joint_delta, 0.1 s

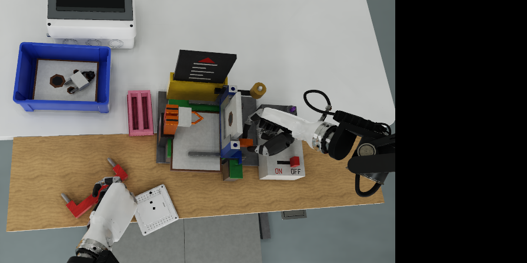R joints 87 -22 -37 100 -11 -30 -7, 330 -24 116, -34 88 -33, 94 31 -13, 16, tips -110 118 150, -123 161 166, -106 114 121, -122 112 104, -143 110 95. L joints 36 6 -82 -99 -138 18 -13, 226 265 15, 19 17 -97, 64 -77 -1, 39, tips 48 107 187, 51 181 197, 52 125 145, 71 129 131, 93 133 126. Camera 153 203 774, 29 -17 -94, -4 -98 17

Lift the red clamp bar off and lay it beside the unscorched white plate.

R500500500500500500500484t500500500i500500500r500500500 L496498501509504503504461t500500500i500500500
